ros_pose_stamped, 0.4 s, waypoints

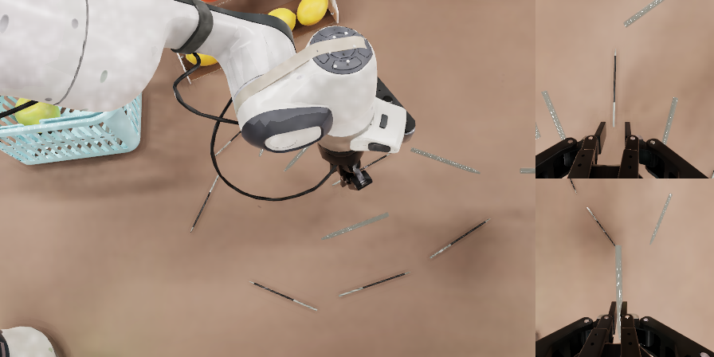R 327 -348 173, -3 -1 -100, 100 1 -3, 8. L 364 -5 52, 2 -2 -100, -82 -57 0, 30. Camera 7 -2 851, 39 14 -91, 8 -99 -12
right_pose: {position: {x: 0.3266, y: -0.3479, z: 0.1726}, orientation: {x: -0.704, y: -0.710, z: 0.016, w: 0.006}}
right_gripper: {position: 0.0080}
left_pose: {position: {x: 0.3642, y: -0.0054, z: 0.0516}, orientation: {x: 0.885, y: -0.465, z: 0.012, w: 0.004}}
left_gripper: {position: 0.0296}

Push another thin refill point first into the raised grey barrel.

right_pose: {position: {x: 0.3255, y: -0.4019, z: 0.1906}, orientation: {x: -0.695, y: -0.719, z: -0.001, w: 0.001}}
right_gripper: {position: 0.0003}
left_pose: {position: {x: 0.3740, y: -0.0082, z: 0.0343}, orientation: {x: 0.878, y: -0.478, z: 0.001, w: -0.001}}
left_gripper: {position: 0.0294}
